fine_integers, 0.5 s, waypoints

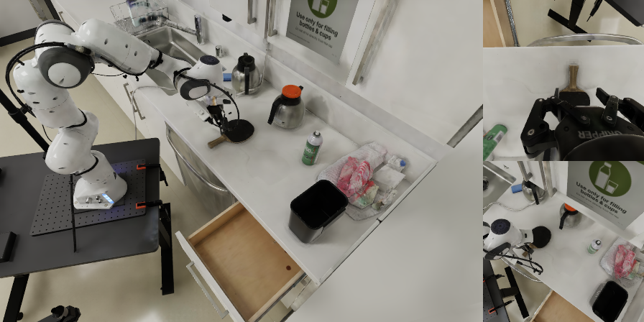R 508 127 102, 0 0 -100, -44 90 0, 88. Camera 435 -736 980, 13 59 -79, 98 -21 0
50826,12719,10237,7158,-30575,-3,8800

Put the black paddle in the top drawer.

51637,13190,1542,7421,-30541,-40,8800
